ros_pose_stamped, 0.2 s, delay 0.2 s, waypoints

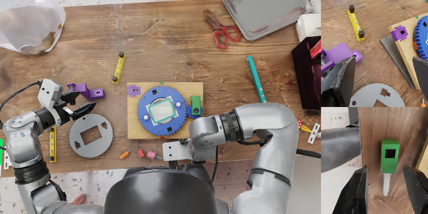R 136 -89 44, -2 -1 -100, 100 3 -2, 39. L 292 211 134, 55 -65 -53, -57 -75 33, 67. Camera 106 9 737, 24 -1 -97, -5 -100 0
right_pose: {position: {x: 0.1360, y: -0.0887, z: 0.0443}, orientation: {x: -0.695, y: -0.719, z: 0.009, w: 0.004}}
right_gripper: {position: 0.0386}
left_pose: {position: {x: 0.2915, y: 0.2115, z: 0.1337}, orientation: {x: 0.851, y: -0.202, z: 0.390, w: 0.287}}
left_gripper: {position: 0.0667}

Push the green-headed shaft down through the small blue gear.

right_pose: {position: {x: 0.1430, y: -0.0871, z: 0.0451}, orientation: {x: -0.698, y: -0.716, z: -0.001, w: 0.002}}
right_gripper: {position: 0.0382}
left_pose: {position: {x: 0.2916, y: 0.2110, z: 0.1338}, orientation: {x: 0.851, y: -0.208, z: 0.387, w: 0.287}}
left_gripper: {position: 0.0679}
